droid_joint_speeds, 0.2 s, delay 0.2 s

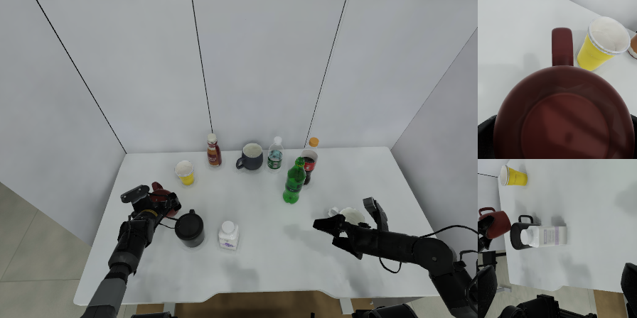R joints 10 45 -43 43 59 16, 178 -154 234, 45 66 -60, -13 -62 -78, 100. L joints 3 67 -38 2 19 -24, 324 323 142, 72 5 -70, 32 -91 27, 93. Camera -63 68 844, 63 0 -78, -2 -100 -2

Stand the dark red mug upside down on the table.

[-0.04, -0.01, 0.02, 0.03, 0.02, -0.08, 0.00, 0.29, 0.01, 0.00, -0.12, 0.33, 0.52, 0.18]
